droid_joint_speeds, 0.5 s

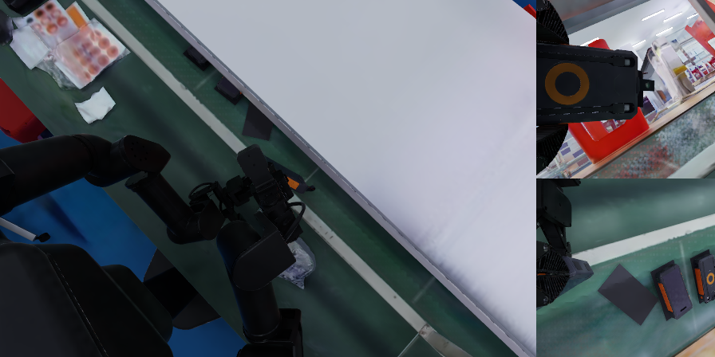R joints -13 -13 49 -125 56 74 73, 363 37 214, 28 48 -83, 94 -32 13, 0. L joints -33 12 -116 -74 -12 86 63, 394 13 145, 94 -32 13, 28 48 -83, 85. Camera 278 -67 944, 10 10 -99, 70 -71 0

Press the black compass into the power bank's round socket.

[0.01, 0.02, -0.01, 0.02, -0.01, -0.03, -0.03, 1.00, 0.00, 0.00, 0.00, 0.01, 0.00, -0.01, 0.00, 0.59]
